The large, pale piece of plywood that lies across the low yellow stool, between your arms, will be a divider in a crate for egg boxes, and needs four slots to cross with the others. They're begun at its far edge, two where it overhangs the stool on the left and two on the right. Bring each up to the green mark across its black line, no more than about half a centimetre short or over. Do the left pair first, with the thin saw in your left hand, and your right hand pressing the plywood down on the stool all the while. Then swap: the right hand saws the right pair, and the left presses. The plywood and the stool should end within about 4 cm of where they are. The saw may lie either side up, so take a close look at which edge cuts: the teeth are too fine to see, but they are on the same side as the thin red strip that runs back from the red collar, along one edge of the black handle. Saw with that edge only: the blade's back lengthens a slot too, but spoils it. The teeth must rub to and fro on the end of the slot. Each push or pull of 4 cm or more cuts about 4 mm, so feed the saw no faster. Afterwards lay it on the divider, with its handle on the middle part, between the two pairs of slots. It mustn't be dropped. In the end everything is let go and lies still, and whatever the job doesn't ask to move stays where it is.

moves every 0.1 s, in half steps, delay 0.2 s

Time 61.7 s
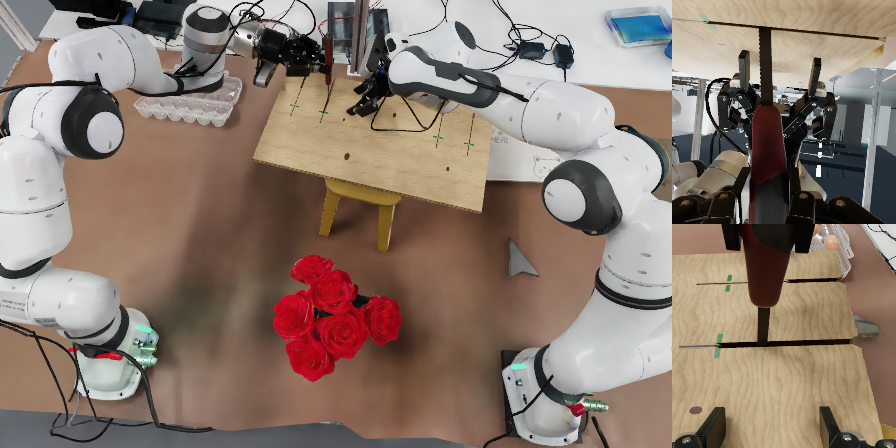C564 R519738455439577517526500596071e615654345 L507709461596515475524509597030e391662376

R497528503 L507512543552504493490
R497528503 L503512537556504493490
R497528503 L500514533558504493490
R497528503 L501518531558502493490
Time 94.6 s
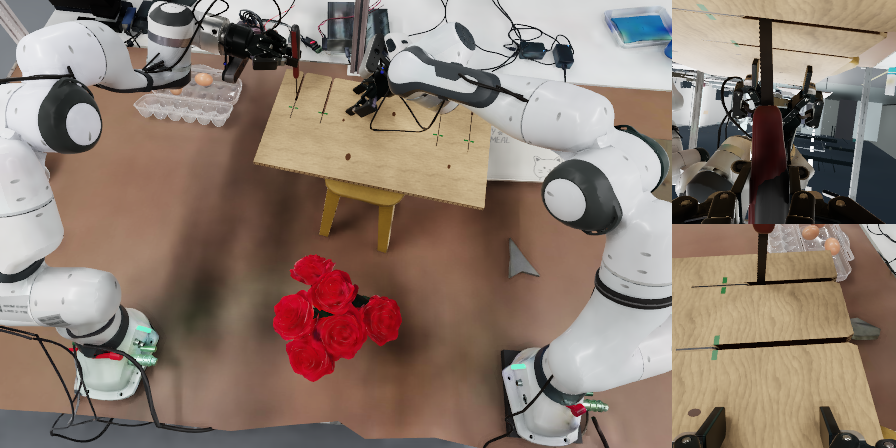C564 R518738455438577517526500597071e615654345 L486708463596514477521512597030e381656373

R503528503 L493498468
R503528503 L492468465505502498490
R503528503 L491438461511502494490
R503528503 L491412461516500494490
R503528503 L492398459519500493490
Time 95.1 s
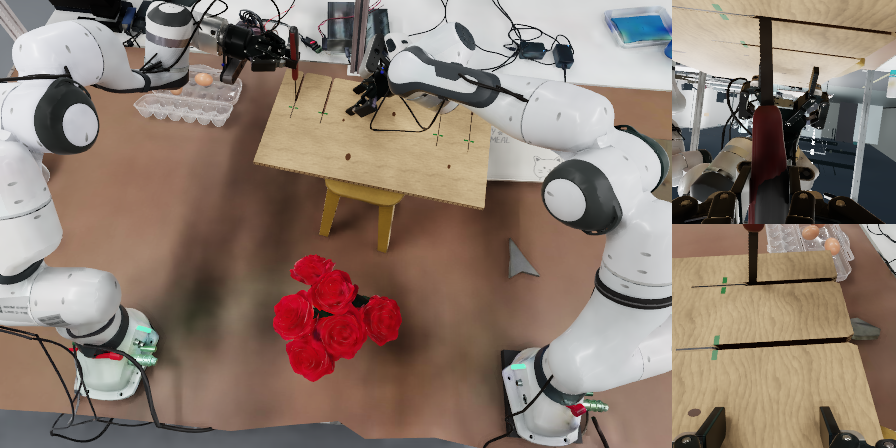C564 R518738455438577517526500597071e615654345 L485706461596515477522512597030e381653370

R503528503 L492392455519498491490
R503528503 L494394451520498489490
R503528503 L500452476509498491490
R503528503 L509506500498498490490
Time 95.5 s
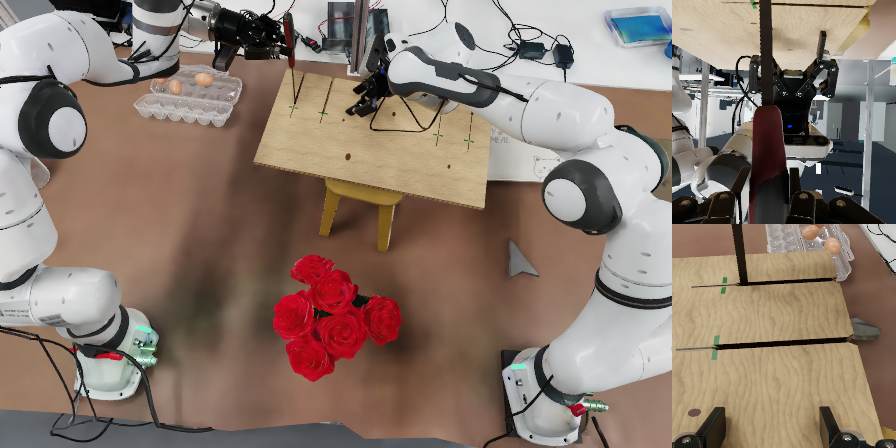C564 R518738455438577517526500597071e615654345 L483691457596518477523502597030e381648364

R503528503 L514538513492498490490
R503528503 L515570520486498492490
R503528503 L516586523484498493490
R503528503 L518566519485498493490
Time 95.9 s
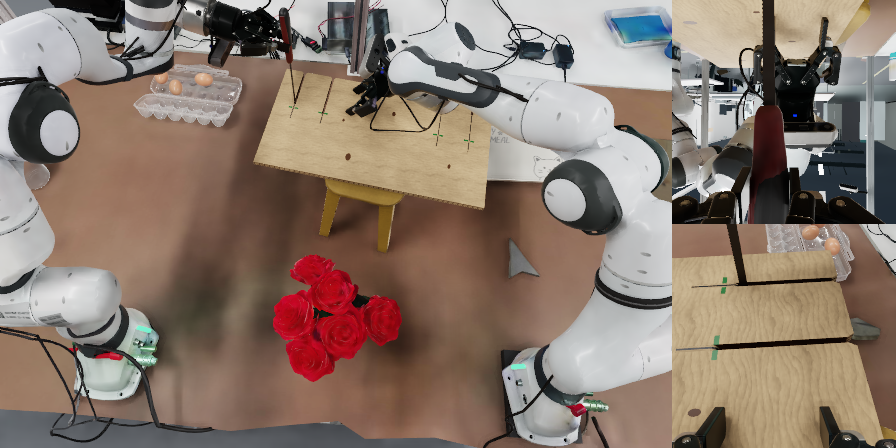C564 R518738455438577517526500597071e615654345 L482692456596518477522503597030e380646363

R503528503 L519570517485498493490
R503528503 L519572517486498496490
R503528503 L519552515489498495490
R503528503 L516504499498500495490
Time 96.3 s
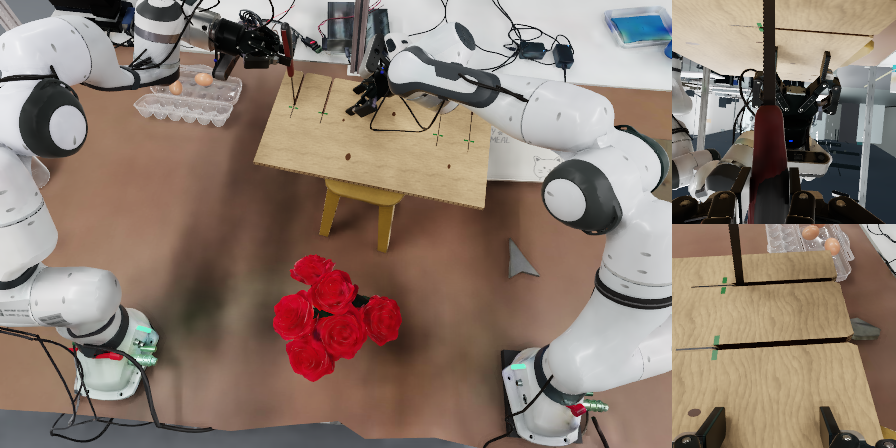C564 R518738455438577517526500597071e615654345 L482704458596516477522510597030e380650367

R503528503 L513456482508500493490
R503528503 L512416473515500491490
R503528503 L509392467519500491490
R503528503 L506384459520498489490
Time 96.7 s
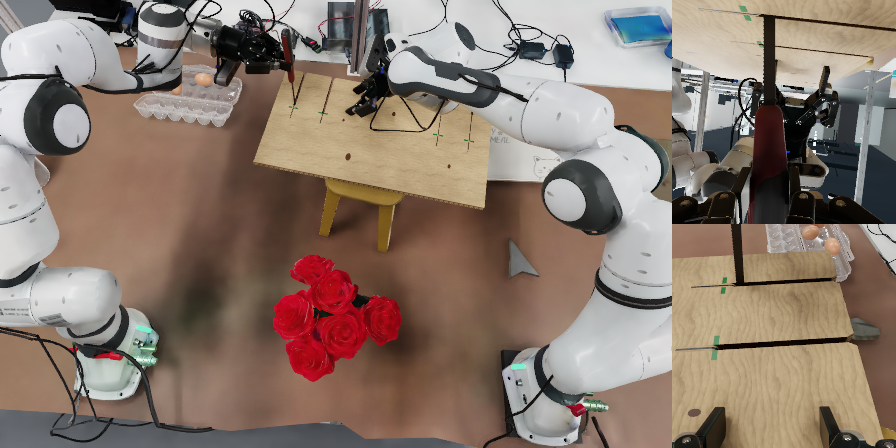C564 R518738455438577517526500597071e615654345 L482702457596516476522509597030e380649366

R503528503 L504386453520498489490
R503528503 L506446477509498489490
R503528503 L510506502498496490490
R503528503 L512538517492496490490
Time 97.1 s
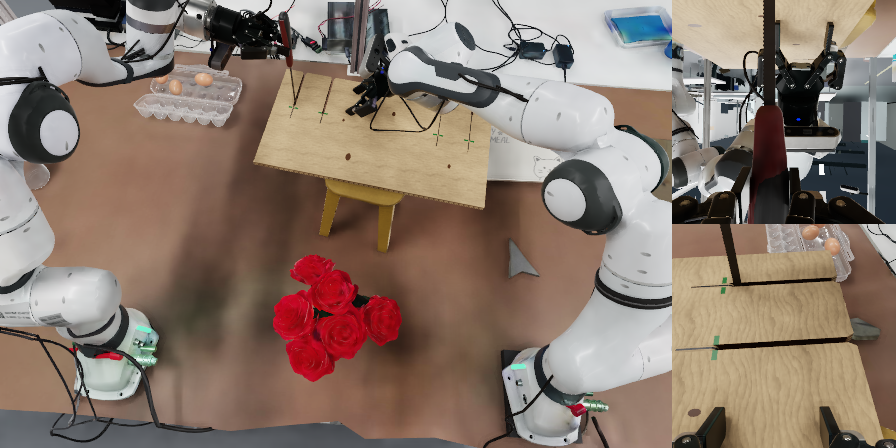C564 R518738455438577517526500597071e615654345 L482688453596519477523500597030e380645361

R503528503 L515570525484496491490
R503528503 L517584525482498492490
R503528503 L519564522486498492490
R503528503 L519568520485498493490
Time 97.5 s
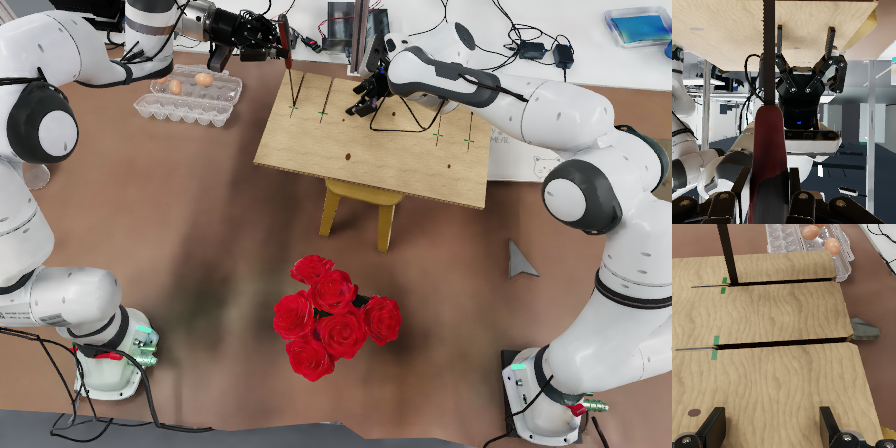C564 R518738455438577517526500597071e615654345 L482696455596518477523505597030e380646362

R503528503 L520570518487498494490
R503528503 L519552515489498495490
R503528503 L518504499499498493490
R503528503 L515454482508500493490
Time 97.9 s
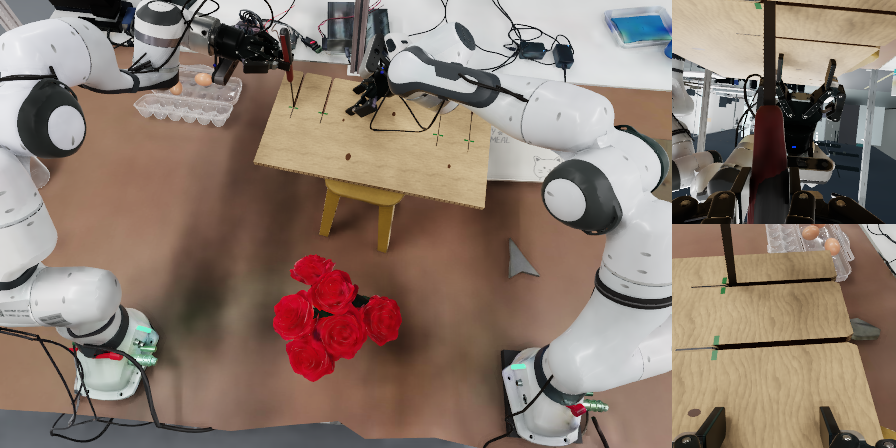C564 R518738455438577517526500597071e615654345 L482706456596516476522512597030e380649366

R503528503 L512414475515500491490
R503528503 L510390467520500489490
R503528503 L508384464520498489490
R503528503 L504386458519498487490
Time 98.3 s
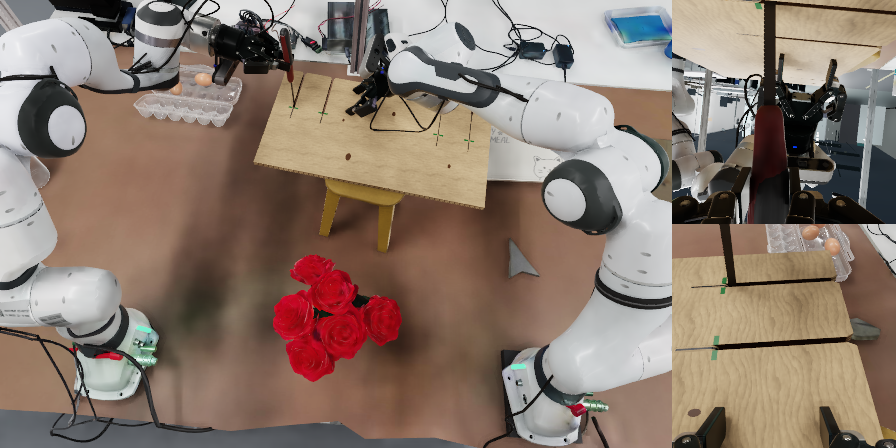C564 R518738455438577517526500597071e615654345 L482700455596517476523508597030e380648364

R503528503 L508446482508496488490
R503528503 L513504506498496490490
R503528503 L515536520492496490490
R503528503 L517568530486496492490
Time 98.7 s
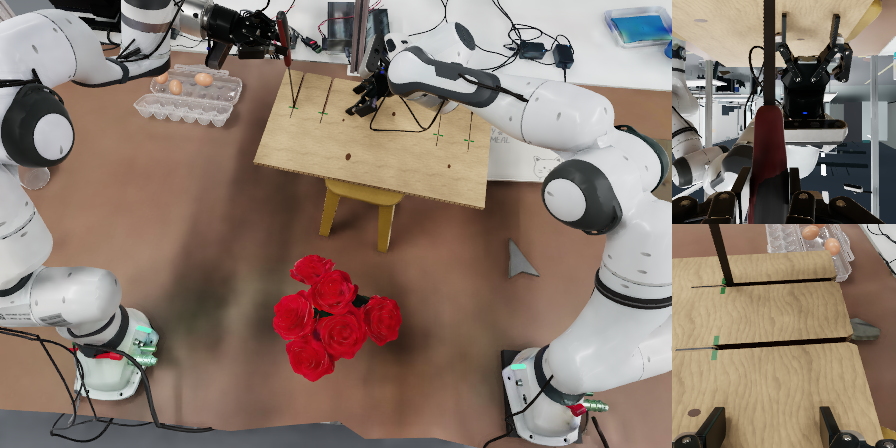C564 R518738455438577517526500597071e615654345 L482689452596519477523501597030e380644359

R503528503 L520584533484496493490
R503528503 L520564529488496492490
R503528503 L520566529488498492490
R503528503 L522570528487498494490
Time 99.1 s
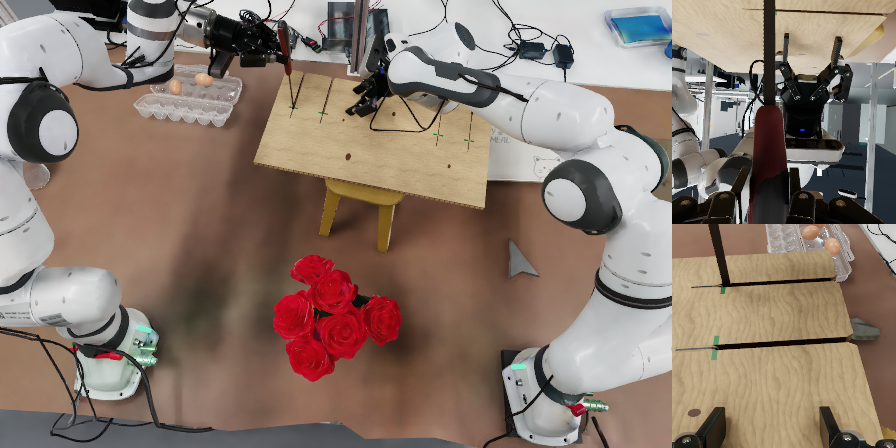C564 R518738455438577517526500597071e615654345 L481699453596517476523508597030e380646363

R503528503 L521550525492498494490
R503528503 L518504508501498494490
R503528503 L516454494510498493490
R503528503 L514412484517498492490
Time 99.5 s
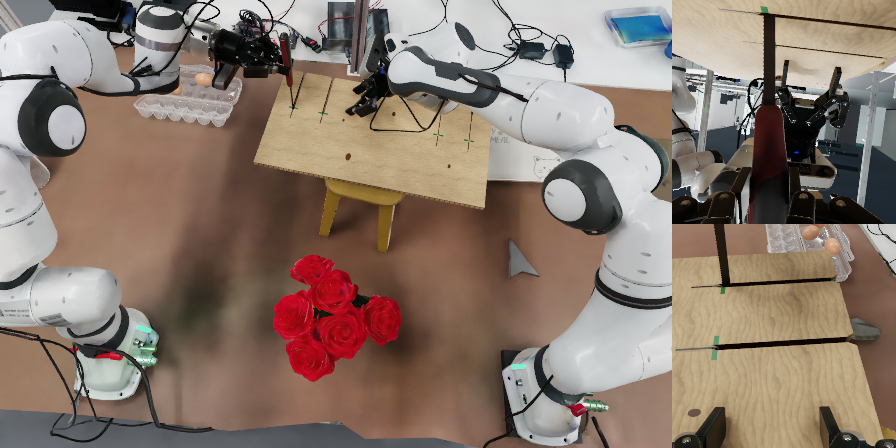C564 R518738455438577517526500597071e615654345 L481708455596515476522514597030e380649366

R503528503 L512390479522498490490
R503528503 L510382469522498490490
R503528503 L506384463521498488490
R503528503 L509446484509498489490
